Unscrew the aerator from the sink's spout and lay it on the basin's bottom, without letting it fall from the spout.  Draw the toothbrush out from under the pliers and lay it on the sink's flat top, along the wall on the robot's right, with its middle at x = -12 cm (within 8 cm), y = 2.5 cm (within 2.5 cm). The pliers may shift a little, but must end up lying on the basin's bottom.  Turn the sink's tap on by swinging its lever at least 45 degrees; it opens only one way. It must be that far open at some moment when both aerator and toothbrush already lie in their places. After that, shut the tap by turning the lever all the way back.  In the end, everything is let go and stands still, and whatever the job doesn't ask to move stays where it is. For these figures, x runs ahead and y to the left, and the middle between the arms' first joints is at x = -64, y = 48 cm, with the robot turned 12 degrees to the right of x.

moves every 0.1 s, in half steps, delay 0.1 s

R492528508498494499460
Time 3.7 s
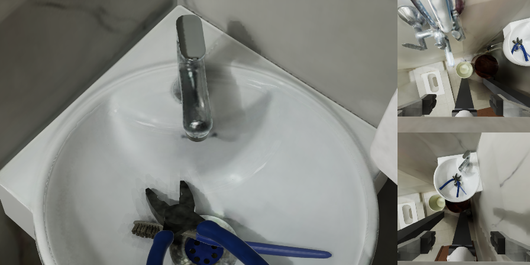C557 R542617326500600501574499567078e615531239 L443617244500600498580502560079e516531154

R485556516495486495460
R479584524494480493460
R481582521492482492478
R479590524492480492500
R478592526491478490500
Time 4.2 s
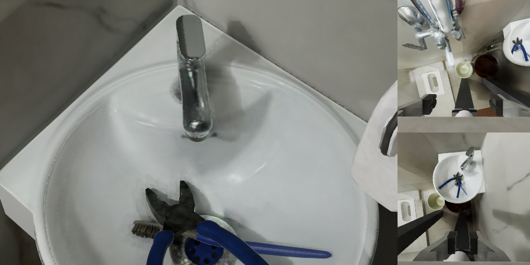C557 R539625328501600499570500571017e610528245 L443617244500600498580502560079e516531154

R475598531491474490500
R480582528492478492500
R477584532492478492500
R476586535492476492500
R472594538491474490500
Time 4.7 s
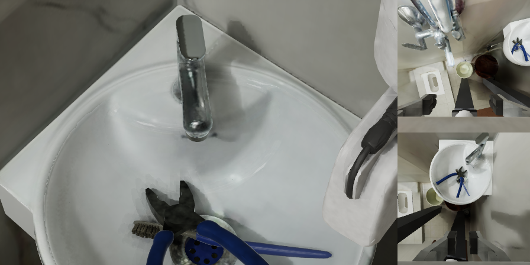C557 R536640331505600496561500579017e599525258 L443617244500600498580502560079e516531154

R475580533492480492500
R473586533491478490500
R474590535491478490500
R472598538493474489500
R478586534494478491500
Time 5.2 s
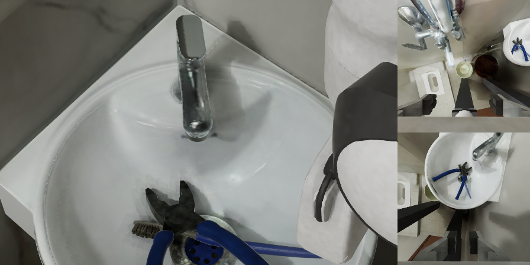C557 R532653335510599493551501586017e586525272 L443617244500600498580502560079e516531154

R476590535494478491500
R474594535492478492500
R472600538492474492500
R475586533494478491500
R475592533494478491500
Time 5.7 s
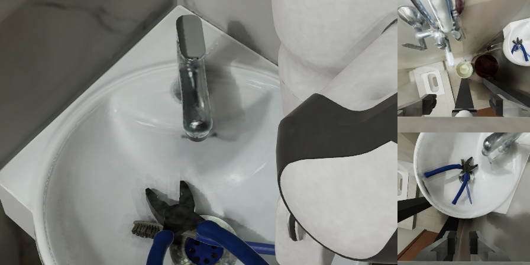C557 R529667339514599491540503592017e574530286 L443617244500600498580502560079e516531154

R473596533494476491500
R472600536494476491500
R477588532494478491500
R479584530494480493500
R480574528494482493500
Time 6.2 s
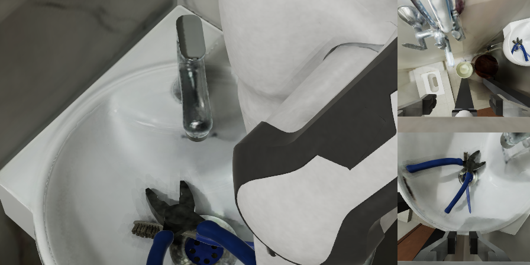C557 R525681344520597489530505595017e563539297 L443617244500600498580502560079e516531154

R481566525497484495500
R483558523497484495500
R486550518497486497500
R487544515497488497500
R489540513497490497500
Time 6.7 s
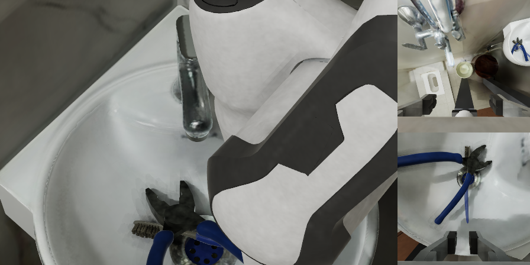C557 R523690346523597488523506597017e557545303 L443617244500600498580502560079e516531154

R491536513499490496500
R491534513499490496500
R492534510499490496500
R494530510499490496500
R496526509500492498500
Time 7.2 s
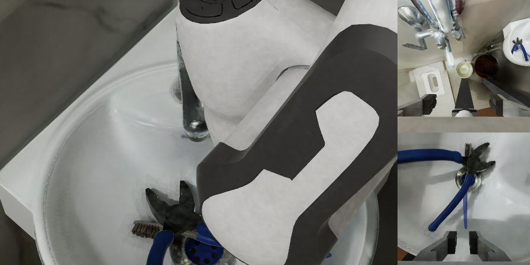C557 R521694348524596488520507598017e555548306 L443617244500600498580502560079e516531154

R498520507500494498500
R498516507
R498514507
R499514506
R499514504
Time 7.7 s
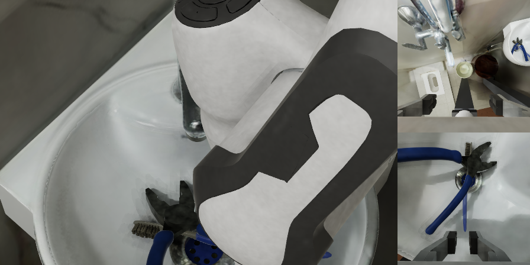C557 R521695348524596489518507598017e554550306 L443617244500600498580502560079e516531154

R501510504
R501506504
hold
hold
hold
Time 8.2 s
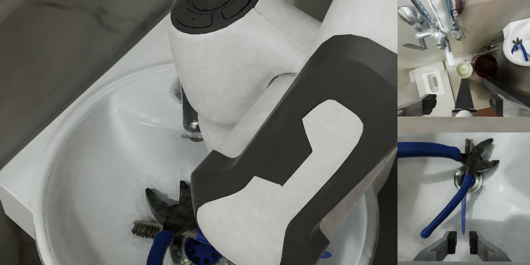C557 R521697349525596489517507598017e553552307 L443617244500600498580502560079e516531154

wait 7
R505520497497502503500
R509538494495502503500
R511550493493502504500
R511556493493504504500
R505554495495504503500
R499548496495504505500
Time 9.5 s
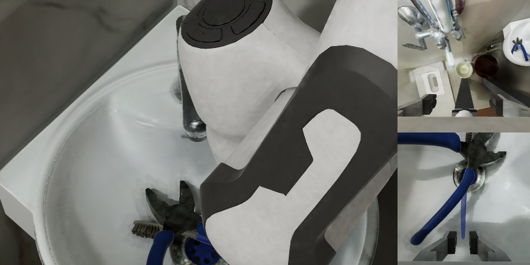C557 R523702348525596488517508598017e551554309 L443617244500600498580502560079e516531154

R493536498495504505500
R492530500495504503500
R492528500495504503500
R492528500497504503500
R491530498497504503500
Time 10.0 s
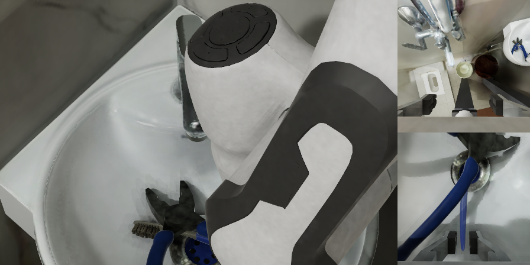C557 R524707348525596487517509598017e550558312 L443617244500600498580502560079e516531154

R491528498497504503500
R491524498497504503500
R491518498497504503500
R491514498497504503500
R491510498497504503500
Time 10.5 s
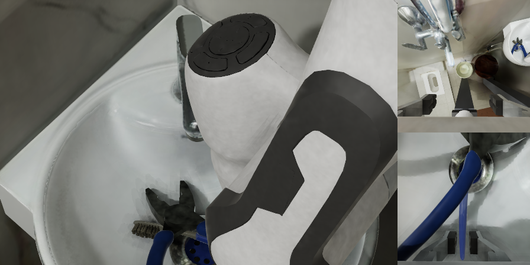C557 R524709348525596487517509598017e549560313 L443617244500600498580502560079e516531154

R491510498497504503500
R493508498497504503500
R496506499
R498504500
hold
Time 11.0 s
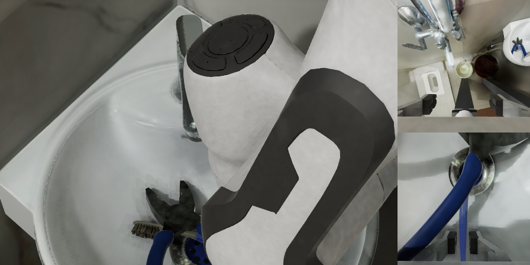C557 R523710347523596486518510598017e549561314 L443617244500600498580502560079e516531154

hold
hold
hold
R500498498500500500491
R500498500500500500491
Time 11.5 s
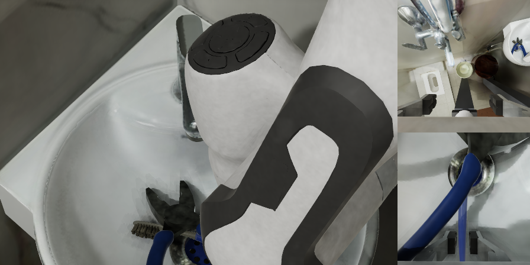C557 R522711348523596485518511598010e549561314 L443617244500600498580502560079e516531154

R502498500500500500491
R502498500500500500495
R502498500500500500495
R502498500500500500495
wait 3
R512482497499500486490
R522464497497500470490
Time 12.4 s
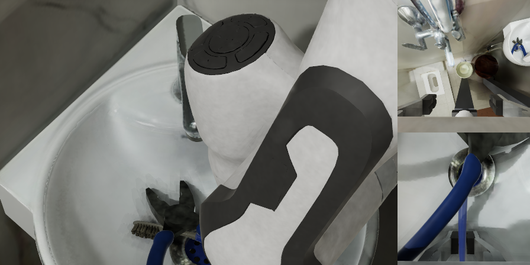C557 R522711347523596485518511598010e548561313 L443617244500600498580502560079e516531154

R533448494499498455490
R539438492503498446490
R537434493511498444490
R535432493517496442490
R534430498519496442490
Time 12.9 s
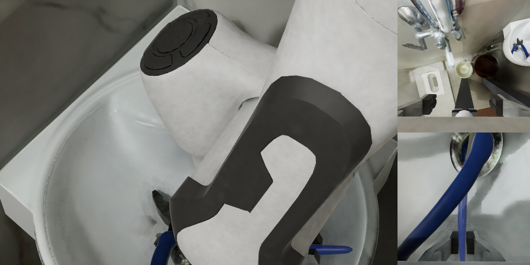C557 R527704345546587483520509598010e545559308 L443617244500600498580502560079e516531154

R535426502519496444490
R549426508528496456490
R563426515536494469490
R562432518542498488490
R559436512546502503490
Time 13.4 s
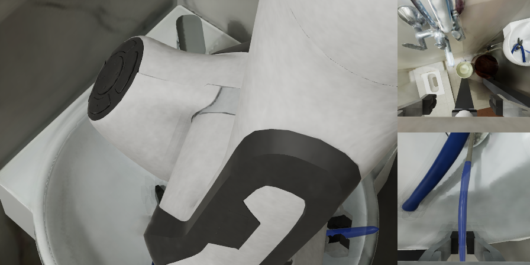C557 R535694346568573496516490598010e542555299 L443617244500600498580502560079e516531154

R545442507549506517490
R536448504549510523490
R529452499550512527490
R524454498548512529490
R518458506551512523490
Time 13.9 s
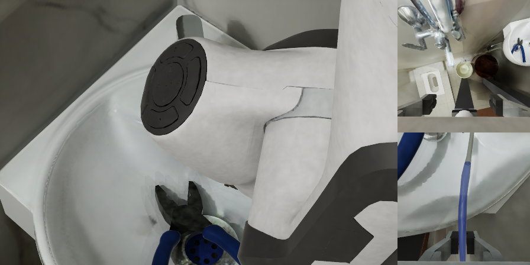C557 R540687350560579513523467592010e547547294 L443617244500600498580502560079e516531154

R513462511552514518490
R501468522553514508490
R494476532553516499490
R487482540554516493490
R486486551555516489490
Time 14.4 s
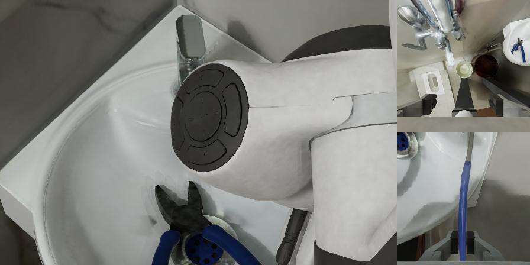C557 R541682354556577531534444576010e548544289 L443617244500600498580502560079e516531154

R482498570557512482490
R478508579554510478490
R482512570545506481490
R481518566537500483490
R486518559533498484490
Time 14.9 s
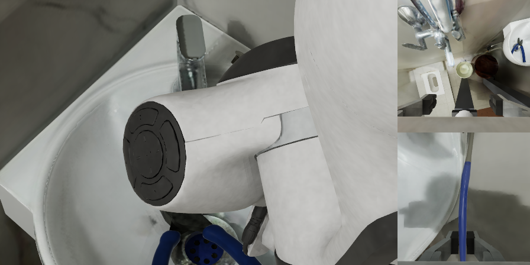C557 R538682363564563544535425556010e539550287 L443617244500600498580502560079e516531154

R487516555529496485490
R487512548525496486490
R488508544524496488490
R490502535520496491490
R493502529517496492490
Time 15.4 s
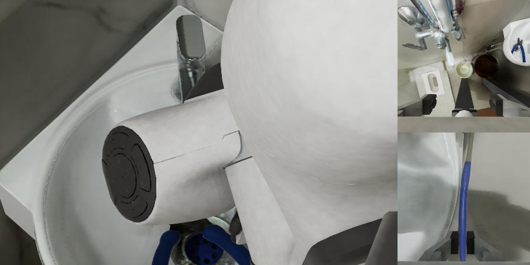C557 R536686369567555550530418549010e532559287 L443617244500600498580502560079e516531154

R495502522515498494490
R497504519515498494490
R498508519513498495490
R498506517513498495490
R498502515512498497490
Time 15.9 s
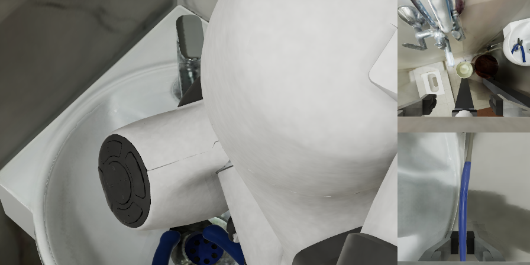C557 R536689371568552551528417548010e530562288 L443617244500600498580502560079e516531154

R497498513512498497490
R497494513512498497490
R497494511512498497490
R497492511510498498490
R498494511510498498490
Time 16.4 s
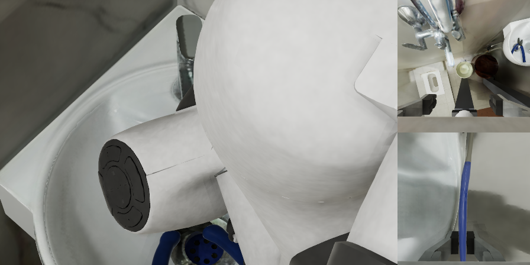C557 R536689372568551552528416546010e529564288 L443617244500600498580502560079e516531154

R498494507508498498490
R499496504
hold
hold
hold
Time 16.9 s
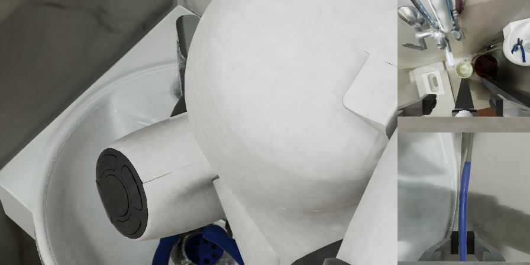C557 R535688373568548555526414543010e528565287 L443617244500600498580502560079e516531154

hold
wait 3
R500500498498500500514
R500500498498500500510
R500500498498500500510
hold
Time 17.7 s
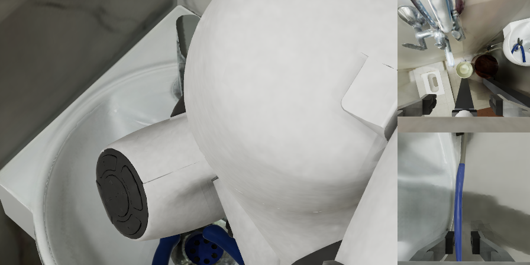C557 R535688373568548555526414543021e528565287 L443617244500600498580502560079e516531154

hold
hold
hold
hold
hold
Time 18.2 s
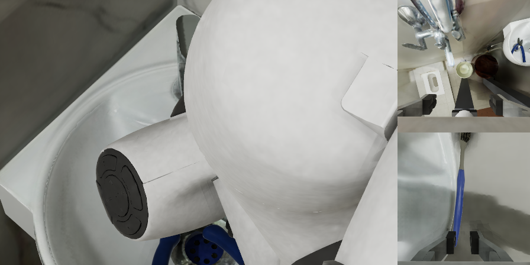C557 R535688373568548555526414543020e528564287 L443617244500600498580502560079e516531154

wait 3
R495490495
R489480490
R471450476496494493522
R456422461494488485522
R454424456492478475511
R462436456488472468500
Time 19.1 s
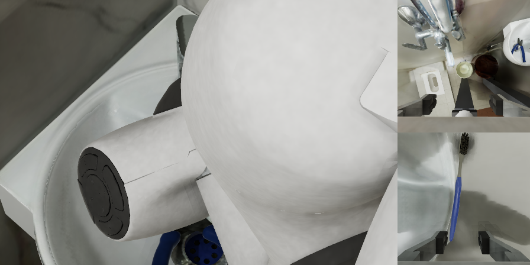C557 R531683371568546557521414546044e529562285 L443617244500600498580502560079e516531154

R481462464487468464500
R496480474486466460500
R502492483488466460500
R502494485488464458500
R499494486488464458500
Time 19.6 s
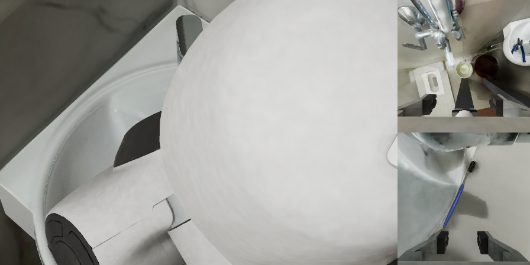C557 R526677366563536569488417555041e530558279 L443617244500600498580502560079e516531154

R497496486488464458500
R495498487490464457500
R495498487490464457500
R495500487490462457500
R495500487490462457500
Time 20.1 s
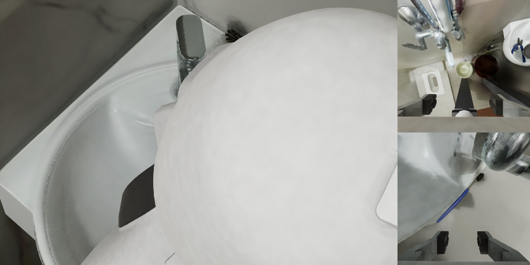C557 R524676365555529579458428556041e529558276 L443617244500600498580502560079e516531154

R497500486490464457500
R497498486490464457500
R495498489490464457500
R495496489490462457500
R497496488490462457500
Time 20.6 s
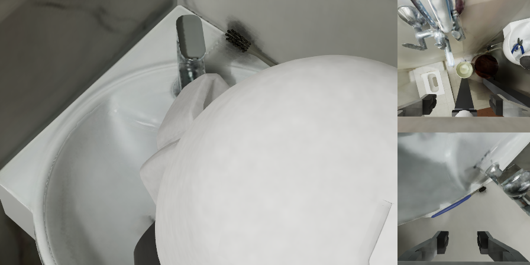C557 R521676363541524588429448547041e529558273 L443617244500600498580502560079e516531154

R497494488490464457500
R497494486488464458500
R497494486486464458500
R496494484486464460500
R498494484484464461500
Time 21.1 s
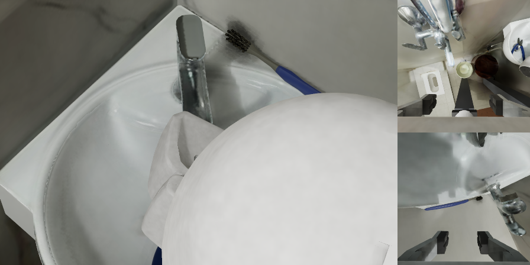C557 R519676361523520595407475528041e529558270 L443617244500600498580502560079e516531154

R498494484482464461500
R498494482482464459500
R500494482482466459500
R500494482482466459500
R500496482482466461500
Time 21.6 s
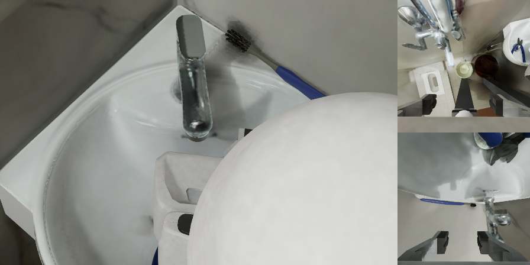C557 R517676360508524597400500508041e530555269 L443617244500600498580502560079e516531154

R499496480482466461500
R499496480482464461500
R499496480482464461500
R497500486485458473500
R496504491488454486500
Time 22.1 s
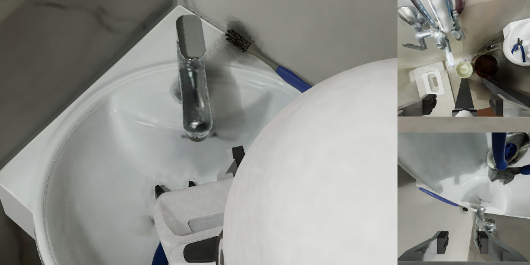C557 R514676358492532594404524483041e533552269 L443617244500600498580502560079e516531154

R495512497492454502500
R498518500493456514500
R498520507496456524500
R496524507496456528500
R496530507496454528500
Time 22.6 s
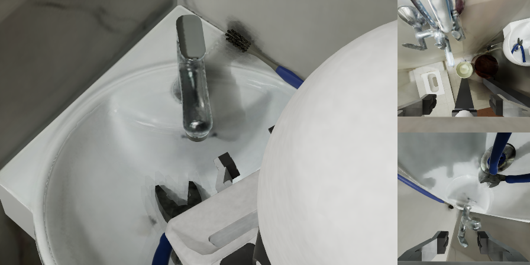C557 R510677359462533586414522453041e533552271 L443617244500600498580502560079e516531154

R495536505496454528500
R495538505496456526500e401642397
R495536505495460522500e391680356
R490532502498462517500
R484530502500460516500
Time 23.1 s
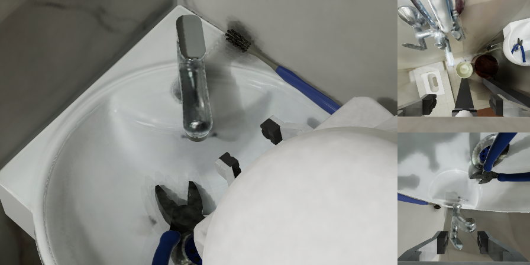C557 R509680360436526573426507433041e525564267 L443617244500600498580502560079e516531154

R486528510499462515500e443678411
R491524521500464516500e457666443
R496518524500474510500
R499512521499484506500
R500504516500492502500
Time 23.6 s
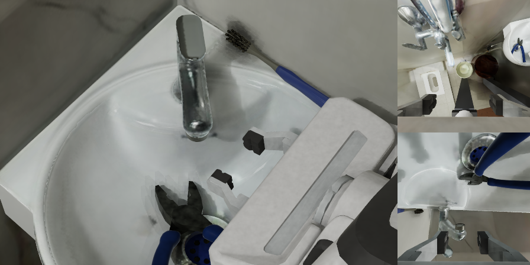C557 R507684360420519558442501419041e515587254 L443617244500600498580502560079e516531154

R498496511
R498492509
R499492506
R501494506
R503498505
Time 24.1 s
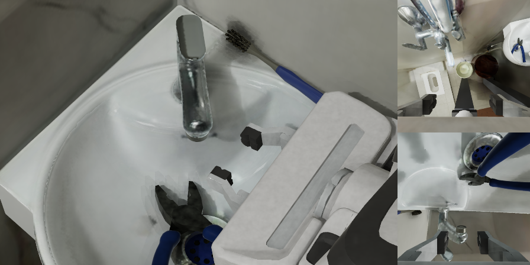C557 R506684361419518556444501417041e514592253 L443617244500600498580502560079e516531154

R503500503
hold
hold
hold
hold
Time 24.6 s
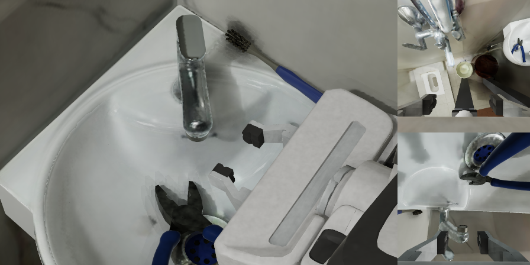C557 R507684361419518555444501417041e514594251 L443617244500600498580502560079e516531154

hold
R486502512
R476506520
R474508521e498538482
R476512527e498552474
R480514526
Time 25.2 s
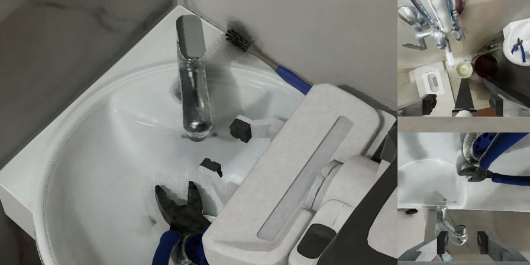C557 R504684363418516555444500417041e514596251 L443617244500600498580502560079e516531154

R479516522
R482516519e503566462
R488512517e506564459
R489512515
R489512513
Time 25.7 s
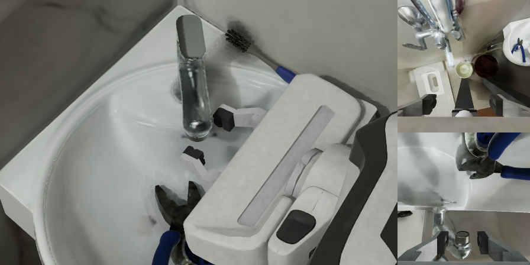C557 R500685366418516555445500417041e514604247 L443617244500600498580502560079e516531154

R489512515e505544478
R492510516e504536484
R495508514
R498508509
R500506508
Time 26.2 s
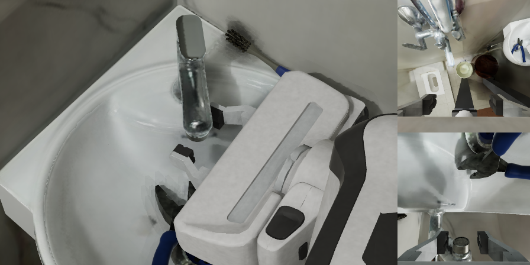C557 R498686367417517554445500416041e515610244 L443617244500600498580502560079e516531154

R502504508499506496500
R501502506
hold
hold
R502502500500500500495
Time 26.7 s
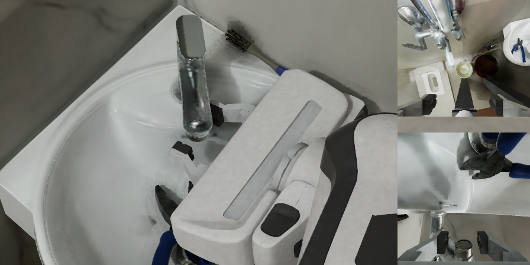C557 R498686368419518556443501418041e515611244 L443617244500600498580502560079e516531154

R502502500500500500495
R502502500500500500491
R502500500500500500491
R501500498500500500491
R502500501500500500491
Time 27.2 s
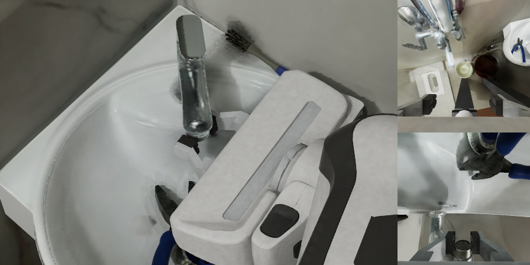C557 R498686368419518556443501418022e515611243 L443617244500600498580502560079e516531154

R502500501500500500495
R502500501500500500491
R502500501500500500495
R502500501500500500495
R502500501500500500495
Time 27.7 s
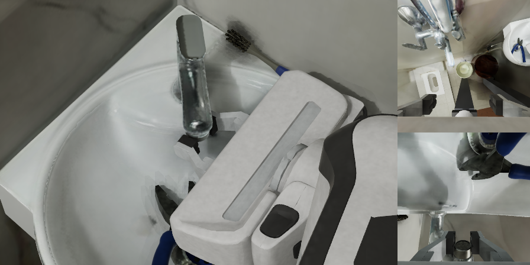C557 R498686368419518556443501418021e515611243 L443617244500600498580502560079e516531154

R502500501500500500506
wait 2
R500500500500506500500
R500500500498510500500
R500500502498522500500
R500500502498532500500
R503500503498544499500e503450487
R503500503500552498500e502440493
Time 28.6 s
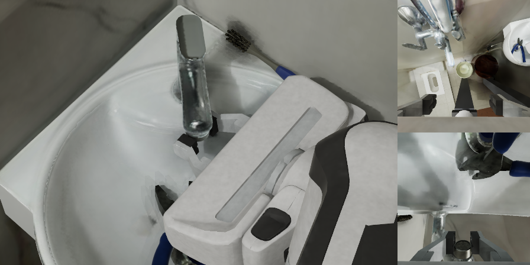C557 R498687368424518562437500423021e516609242 L443617244500600498580502560079e516531154

R503500503497556497500
R503500503497556497500
R505500503495556495500
R505500503495558495500
R505500503495558495500
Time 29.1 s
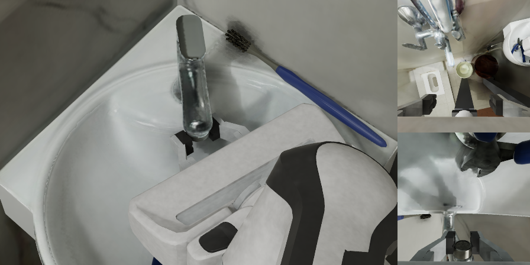C557 R498687369449519584415500448021e516602240 L443617244500600498580502560079e516531154

R505500503495556495500
R505500503493556496500e496462526
R505500503493556496500e496462528
R504500501491556496500
R506500501491554496500
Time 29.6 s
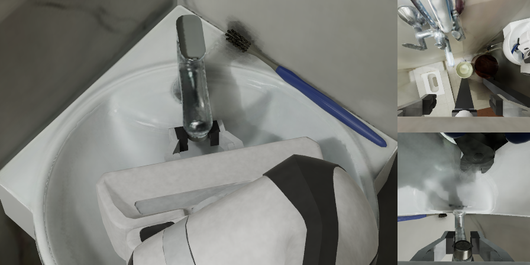C557 R499687369485519597401499485021e516598242 L443617244500600498580502560079e516531154

R506500501488554495500
R506500501488554495500
R506500501487554497500
R506500501489556497500
R506500501489556497500
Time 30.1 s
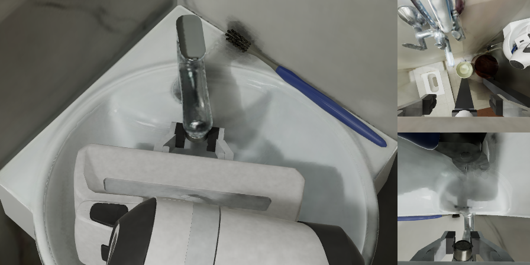C557 R500687369515521597401498515021e515593247 L443617244500600498580502560079e516531154

R506498499489558497500
R506494499489558498500
R506494499491558498500
R506494499491556498500
R506494499491556498500
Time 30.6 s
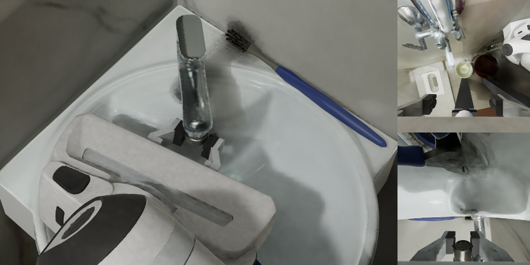C557 R500688368547523585413497549021e515587259 L443617244500600498580502560079e516531154

R506494499491556498500
R508494498491558498500
R506494499491554498500
R508496498493548496500
R506498501493538496500
